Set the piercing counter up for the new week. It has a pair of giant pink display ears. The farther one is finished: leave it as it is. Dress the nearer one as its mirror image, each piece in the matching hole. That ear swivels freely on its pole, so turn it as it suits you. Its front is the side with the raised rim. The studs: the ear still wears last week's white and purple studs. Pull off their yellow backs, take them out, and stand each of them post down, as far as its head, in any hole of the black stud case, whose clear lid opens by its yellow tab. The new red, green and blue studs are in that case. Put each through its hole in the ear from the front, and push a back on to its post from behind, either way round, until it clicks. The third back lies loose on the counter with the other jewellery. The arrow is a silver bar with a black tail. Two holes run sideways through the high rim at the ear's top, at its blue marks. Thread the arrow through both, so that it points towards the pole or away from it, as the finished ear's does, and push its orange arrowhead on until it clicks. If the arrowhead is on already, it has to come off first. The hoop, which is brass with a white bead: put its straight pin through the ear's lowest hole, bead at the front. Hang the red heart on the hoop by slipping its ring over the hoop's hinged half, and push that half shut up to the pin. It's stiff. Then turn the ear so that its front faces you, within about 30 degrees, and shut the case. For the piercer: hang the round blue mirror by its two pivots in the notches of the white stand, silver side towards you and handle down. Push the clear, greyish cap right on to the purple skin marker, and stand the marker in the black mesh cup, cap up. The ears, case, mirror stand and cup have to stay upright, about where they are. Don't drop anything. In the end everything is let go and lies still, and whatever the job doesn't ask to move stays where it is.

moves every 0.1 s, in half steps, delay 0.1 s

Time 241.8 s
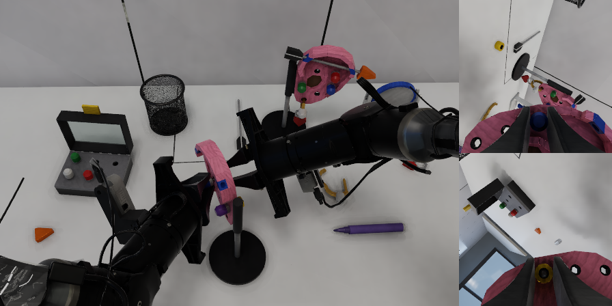C552 R496625339417554510533564431016 L491623335537535586477413544015

R500498500500500500514 L500500500498500501514
R500498500500500500509 L500500500498500501509
R500500500500500500505 L500500500500500500506
R502500504 L497502499
R505500504 L495502498
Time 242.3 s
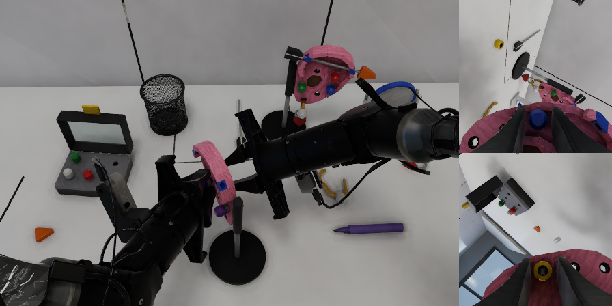C552 R496624338416554509533564431024 L491623335537535586478413545024

R503500505 L496502497
R503500505 L497502499
R503500505 L497502499
R532496508499502498500 L477504483496500497500
R561490513496502497500 L459504465494500497500
R565488511 L459500465494500497500
R561486488489502497500 L484492457492502493500
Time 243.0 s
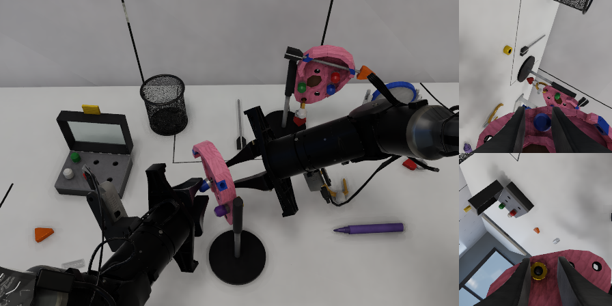C552 R501624339417555509533563430024 L487625332537538585478415547024

R552488466486500494500 L504492452487504489500
R546488455483500493500 L516496449483504489500
R531492470488500495500 L510502463485502492500
R509502475491500496500 L513502477488500495500
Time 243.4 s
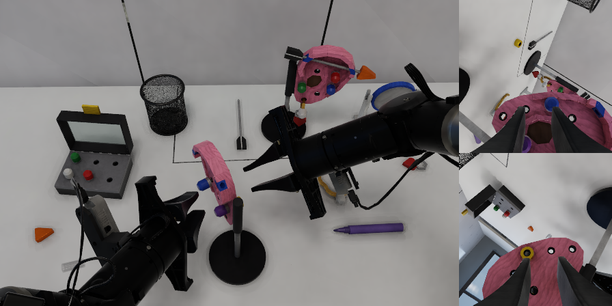C552 R509622335418557506535557425024 L487624325540540582475419552024

R495508478492500498500 L516500487492500498500
R488512477494502497500 L522498490494502497500
R487512480495502496500 L524494494
R490510485 L522494495
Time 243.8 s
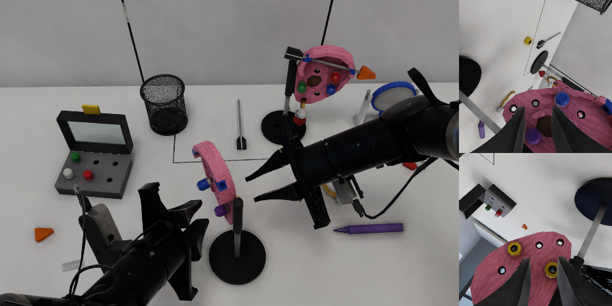C552 R509623331419559503536553423024 L489625322540544581473422556024

R491506491496502497500 L520496496496502497500
R492506493 L518498495
R489506492497504499500 L518500495
R492506493 L516502496496502500500
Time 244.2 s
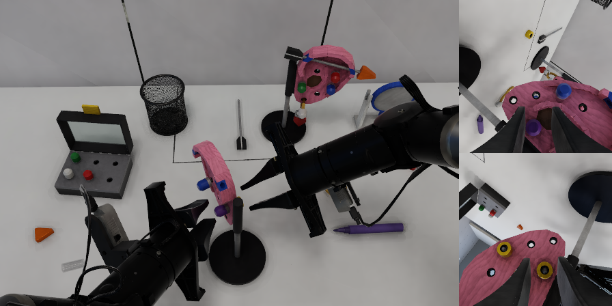C552 R507624329420561502537551422024 L491624322541543580472422557024

R495504498 L514502497
L510502497
R498498505 L508502498
R498498505 L508502498
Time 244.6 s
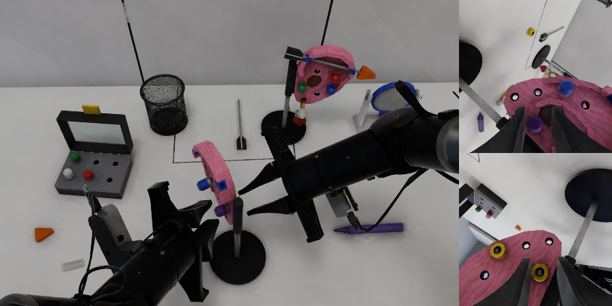C552 R507625327421561502536550421024 L492624322541544580471423557024

R499498503 L508502498
L506502499
hold
hold
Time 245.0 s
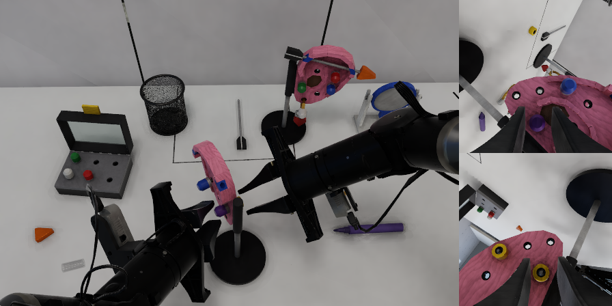C552 R506625328421561503535550421024 L493624321542545579472424558024

hold
hold
R492498498497498499500 L506500503
R486498496497496499500 L512498505500498500500
R484498495 L514498506
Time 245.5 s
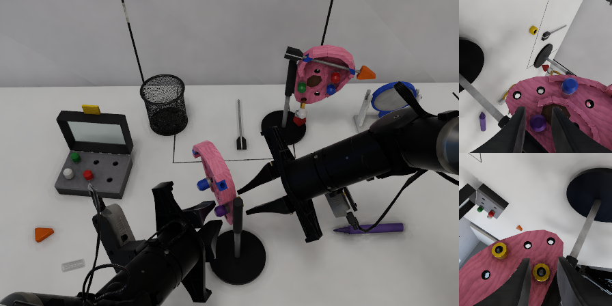C552 R506625327421561503536550421024 L494624322542545579472423558024

R485498497500494500500 L514500506500496500500
R486502496 L513500507500494500500
R485502497499494498500 L515500508
R489504497 L511498508
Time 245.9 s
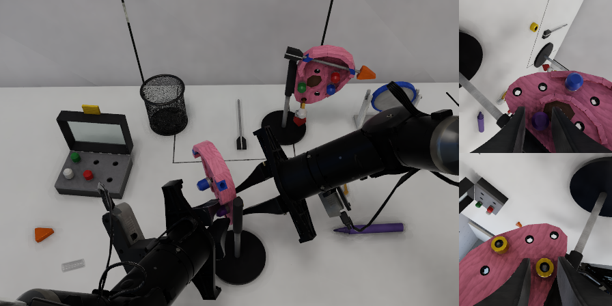C552 R503624327420560501537550422024 L497624322540546579471424558024

R493504499 L505496504
R498506501 L499496503
R500506500 L499496503
R500506500 L501496502
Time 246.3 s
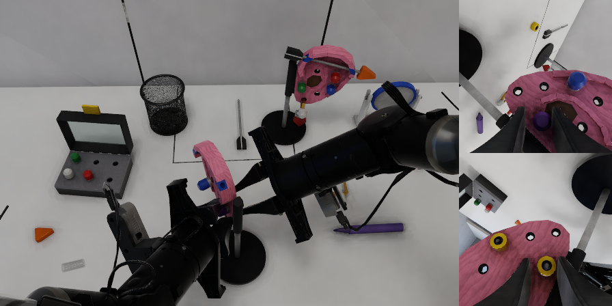C552 R502624326420560500538550422024 L497625323539546580471424558024

R500506500 L499496503
R500506500 L499496503
L501496502
L499496503
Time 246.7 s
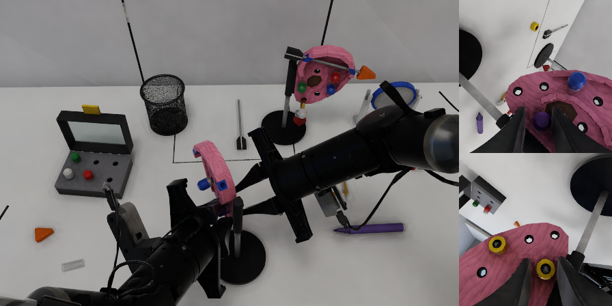C552 R502625326421561500538550422024 L497625323539546580471424558024

L501496502
L501496502
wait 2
R500500500501500502476 L500498500501498497477
R500500500501500502476 L500498500501498497477
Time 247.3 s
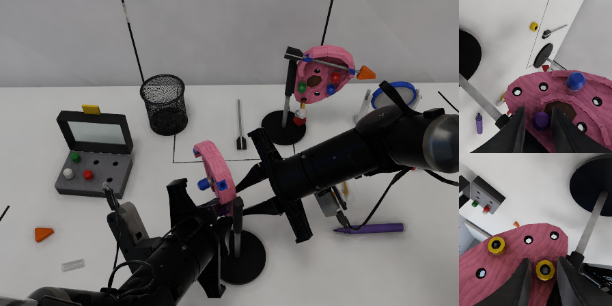C552 R502625326421561500539549422020 L497624323539545580471424557020

R500500500500500500485 L500500500499500498486
R500500500500500500485 L500500500499500498486
R500500500500500500485 L500500500499500498486
hold
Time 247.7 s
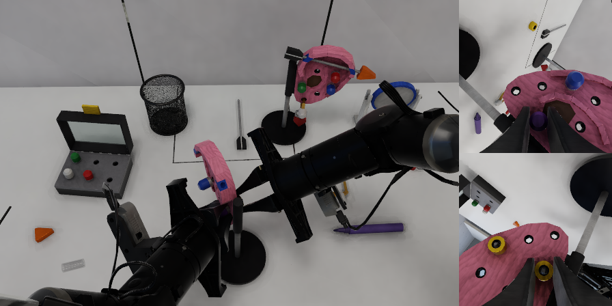C552 R502625326421561499539550423016 L497624323539545580470424557016

hold
hold
hold
R505500502
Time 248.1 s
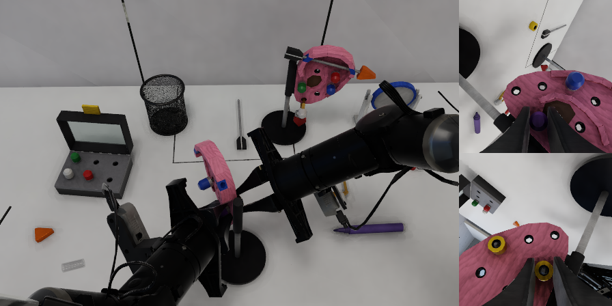C552 R502625326421561499539550423016 L497624323539545580470424557016

R510500506
R514500506
R518500508
R520502512
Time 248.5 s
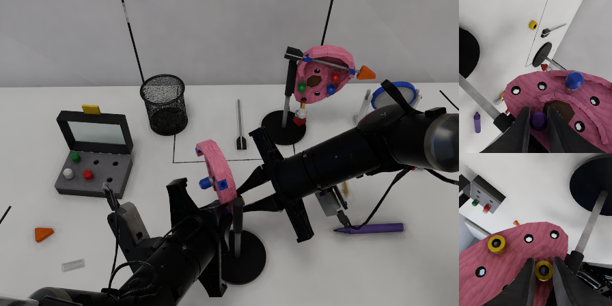C552 R503624326420560499539549422016 L498624323540545580470424557016

R524502515
R527502517
R526502518
R517502511
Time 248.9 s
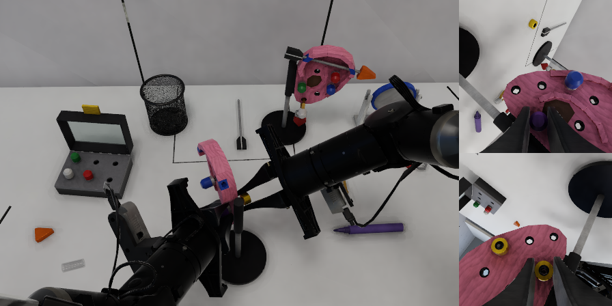C552 R505625328420560499539549422016 L498624323540544580470423557016

R508500507
R505500504
R505498504
R505498504
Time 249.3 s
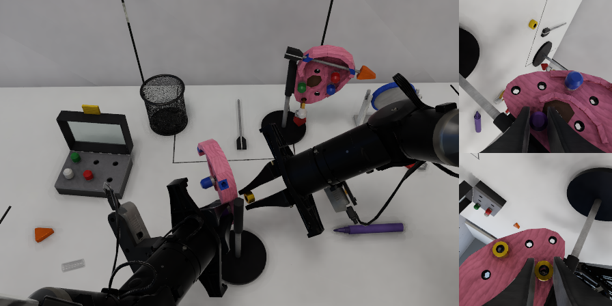C552 R506625328421561499539549422016 L498624323540545580470424557016

R505498504
R505498504
hold
hold
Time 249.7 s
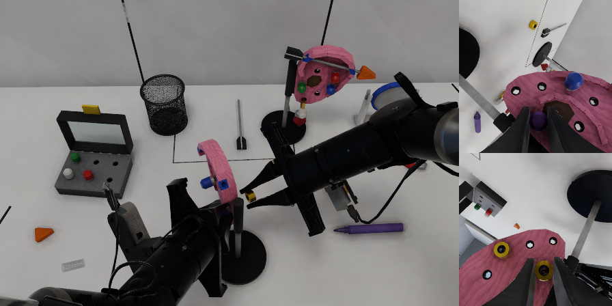C552 R507625329421561499539550422016 L498624323540545580470424557016

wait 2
R502514508514502492490
R502528517528502485490
R507538521538502478490
R507538521541500476490
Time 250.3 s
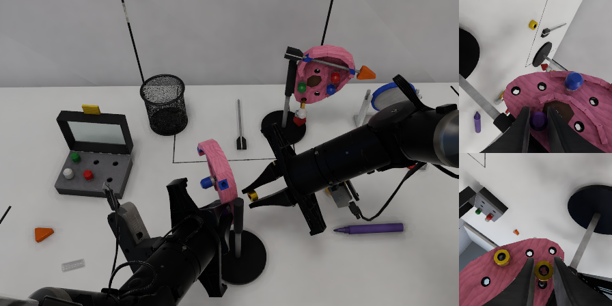C552 R508628331424565504542554427016 L498624323540545580470424557016

R511534521541500476490
R517532523540500474490
R520530521540500472490
R525528521539500470490
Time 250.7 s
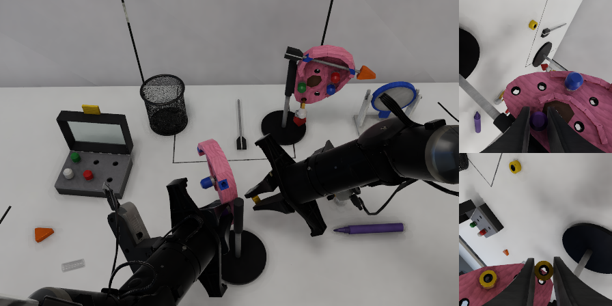C552 R510634334433572518552562442016 L498624323540545580470424557015

R528524519538498469490
R532522517537498467490
R535520515536498465490
R537518514536496465490
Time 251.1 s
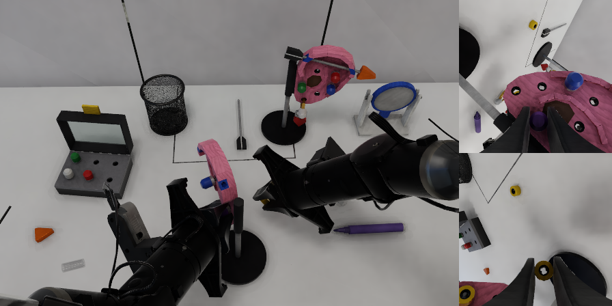C552 R514638336445578531565563457016 L498624323540545580470424557015

R542514514535496463490
R545512512532496462490
R546508510531496461490
R548506509528496460490
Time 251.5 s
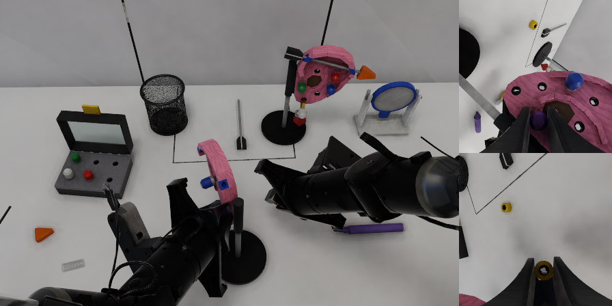C552 R520641338459580543578555471016 L498624323540545580470424557015

R551502507528494460490
R553500506528494458490
R555496505527492456490
R554494503527492454490
